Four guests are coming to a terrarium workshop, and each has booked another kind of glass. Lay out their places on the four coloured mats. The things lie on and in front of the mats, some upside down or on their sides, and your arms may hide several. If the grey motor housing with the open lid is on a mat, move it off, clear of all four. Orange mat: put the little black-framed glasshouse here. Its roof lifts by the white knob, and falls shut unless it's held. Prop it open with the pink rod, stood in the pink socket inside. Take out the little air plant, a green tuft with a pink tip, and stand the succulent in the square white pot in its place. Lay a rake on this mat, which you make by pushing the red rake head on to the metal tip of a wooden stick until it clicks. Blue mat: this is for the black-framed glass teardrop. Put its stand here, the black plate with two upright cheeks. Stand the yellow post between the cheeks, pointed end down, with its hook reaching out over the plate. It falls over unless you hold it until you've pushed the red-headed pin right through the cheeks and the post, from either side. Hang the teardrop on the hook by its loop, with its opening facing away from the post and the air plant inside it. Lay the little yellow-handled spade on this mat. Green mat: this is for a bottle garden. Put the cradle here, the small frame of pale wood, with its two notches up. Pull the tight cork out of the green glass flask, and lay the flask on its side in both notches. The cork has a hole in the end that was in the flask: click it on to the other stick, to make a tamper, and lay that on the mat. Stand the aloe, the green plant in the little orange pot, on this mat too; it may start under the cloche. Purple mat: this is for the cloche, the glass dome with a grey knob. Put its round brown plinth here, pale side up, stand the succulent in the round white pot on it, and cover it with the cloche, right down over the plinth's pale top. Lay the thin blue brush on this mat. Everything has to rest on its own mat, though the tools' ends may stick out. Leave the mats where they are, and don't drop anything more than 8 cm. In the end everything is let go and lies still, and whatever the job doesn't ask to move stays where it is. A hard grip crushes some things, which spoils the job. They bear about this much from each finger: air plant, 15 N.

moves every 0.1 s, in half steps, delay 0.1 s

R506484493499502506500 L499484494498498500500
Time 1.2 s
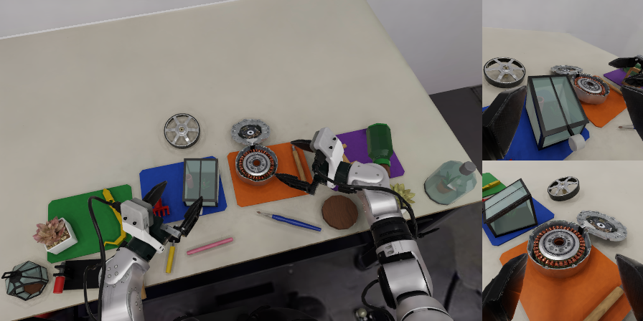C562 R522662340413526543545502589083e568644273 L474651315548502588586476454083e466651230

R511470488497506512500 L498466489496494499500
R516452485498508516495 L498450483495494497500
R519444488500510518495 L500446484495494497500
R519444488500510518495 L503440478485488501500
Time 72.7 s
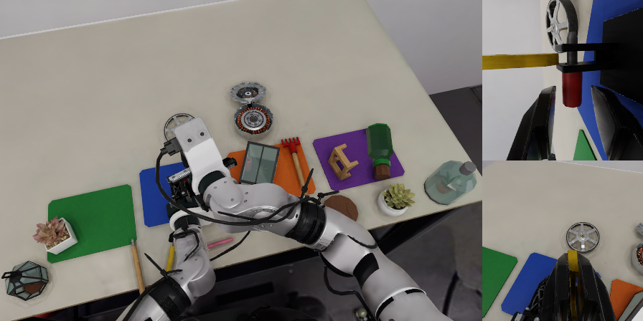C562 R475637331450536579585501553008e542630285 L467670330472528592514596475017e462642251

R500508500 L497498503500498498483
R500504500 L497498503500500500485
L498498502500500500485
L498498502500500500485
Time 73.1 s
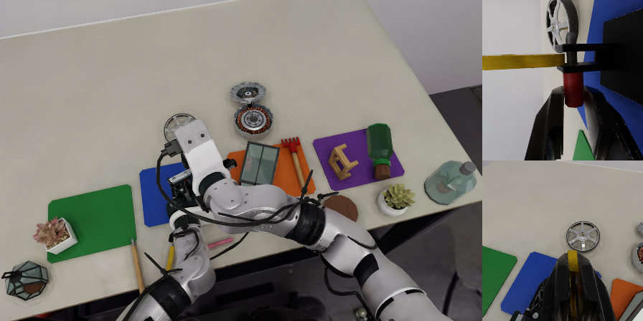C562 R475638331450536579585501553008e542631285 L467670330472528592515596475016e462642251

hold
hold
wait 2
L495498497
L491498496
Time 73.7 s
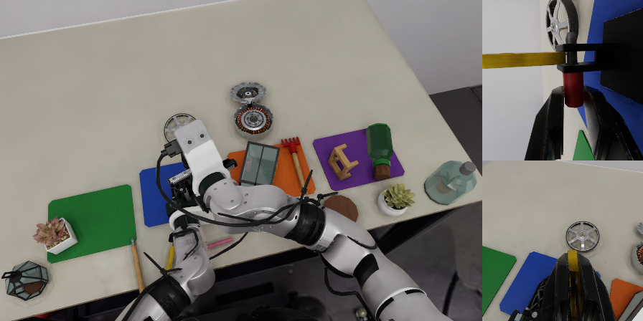C562 R475638331450536579584501554008e542631285 L466670330472528592515596475016e462642251

L488498491
L486500489
L490500491
L492500492
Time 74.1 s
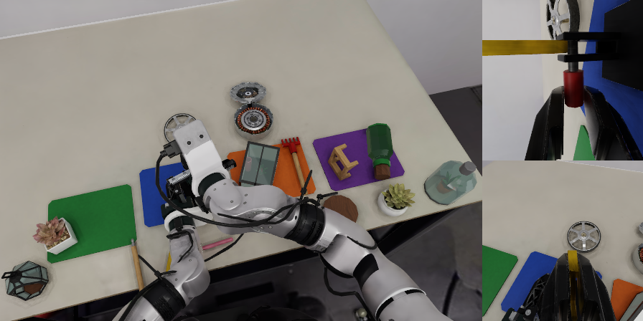C562 R475638331450536579584501554008e542631285 L464670329471528591515596475016e460642250

L492502492
L492500492
L492500492
L490500490
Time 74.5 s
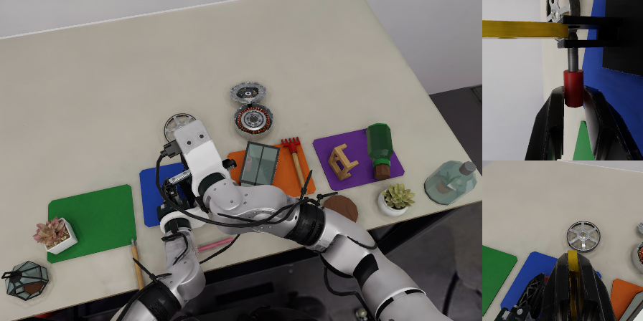C562 R475638331450536579584501554008e542631285 L462670328471528591515596475016e459641249

L492500490
L492500490
L492504490
L492504490
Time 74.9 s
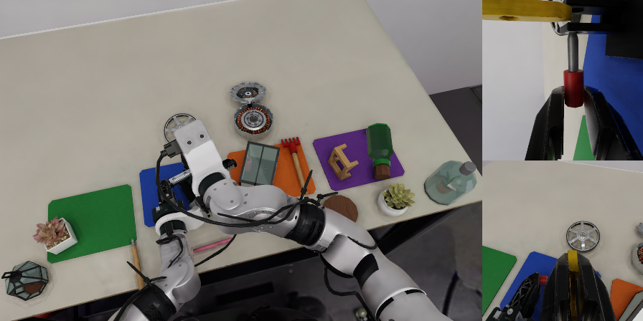C562 R475638331450536579585501553008e542631285 L460669327471528592514596476016e457641247

L497506493
L501506494
L503506495
L501506494
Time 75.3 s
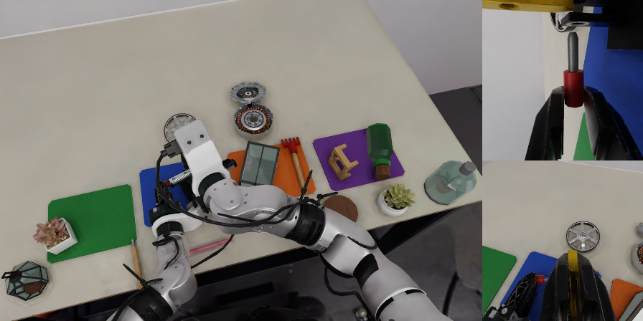C562 R475638331450536579585501553008e542631285 L459669326471528592515596476016e457641246

L501506496
L501504496
hold
hold
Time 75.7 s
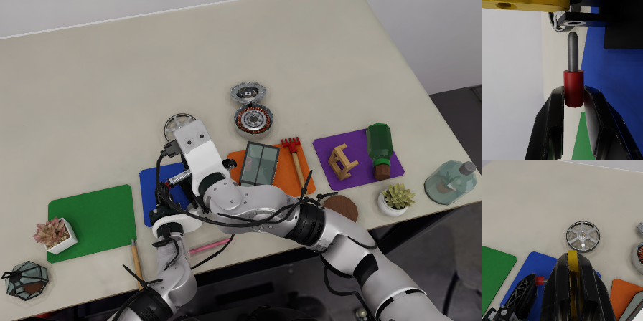C562 R475638331450536579585501553008e542631285 L460670326472528592515596475016e457641246

hold
hold
R497504505
R494506509502500502493
R494504509
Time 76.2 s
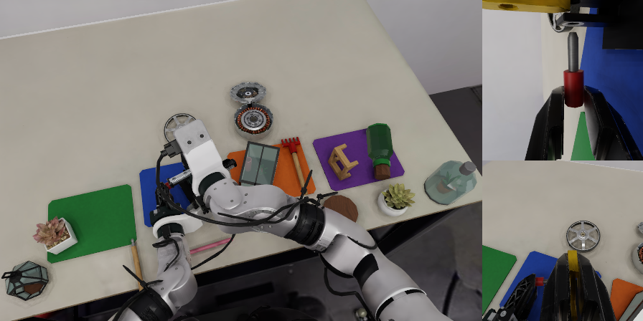C562 R475639332450536579585501553008e542631285 L460670326472528592515596475016e457641246

R495504505
R496510501
R496512499
R496512499
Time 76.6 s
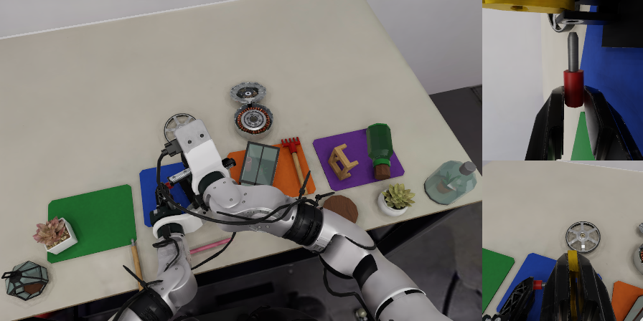C562 R474640333450535579585501553008e542631284 L460670326471528592515596475016e457641246

R497514497
R497512497
R498514498
R498514500
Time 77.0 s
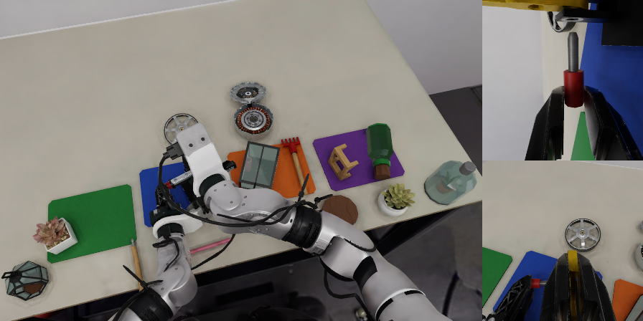C562 R475643333450535579585501553008e542632284 L460670326471528592515596475016e457641246

R496514499
R496512499
R497514497
R497514497
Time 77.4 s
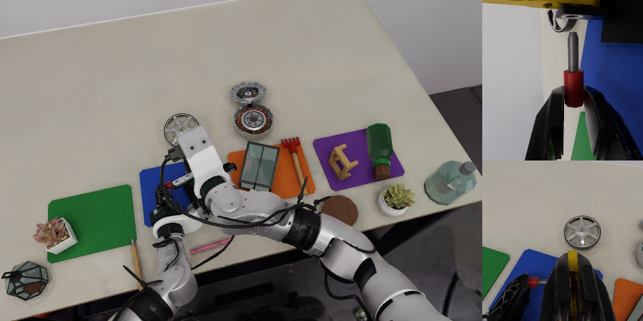C562 R475646334450535580585501553008e542633283 L460670326471528592515596475016e457641246

R497514497
R497512497
R497510497
R497508497
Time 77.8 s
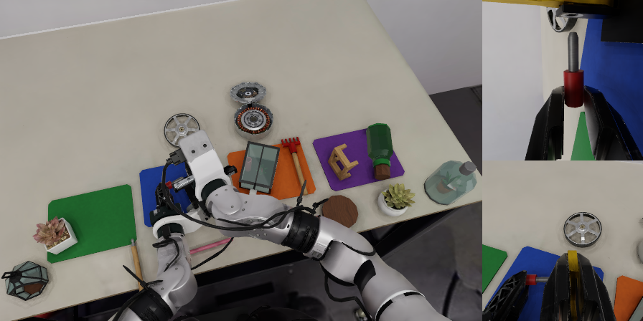C562 R475648334451535580585501553008e542634283 L460670326471528592515596475016e457641246

R495508497
R495506497
R497502497
R497502495
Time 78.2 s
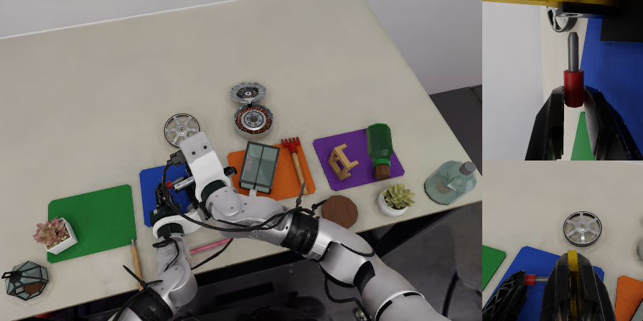C562 R475649334451534580585500552008e542635282 L460670326471528592515596475016e457641246

R497502495
R497502495
R497502495
R497502495
R497502495
R497502497
R498502498
R498502498
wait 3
L501500506502502500490
L504500511502506502490
L503500513500508502490
L507498516500510502490
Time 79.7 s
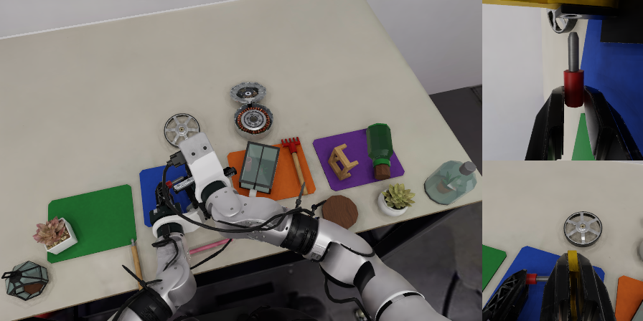C562 R475649334451534580585500552008e542635282 L460670327473528592514596475016e457641246

L504498511500506500490
L503502507
hold
hold
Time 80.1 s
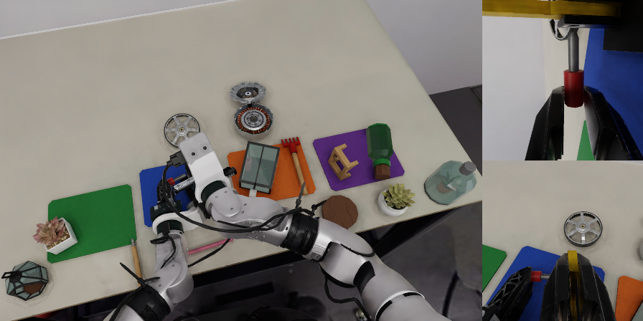C562 R475649334451534580585500552008e542635282 L461669328476527593513596475016e456640247

hold
hold
hold
hold
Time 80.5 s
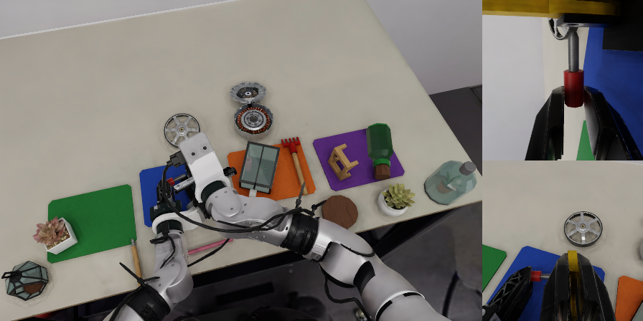C562 R475649334451534580585500553008e542635282 L460670328476527593513596475016e456640247

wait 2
R500498500 L503500503
R500496500 L507500506500502498490
L509500506
L509502504
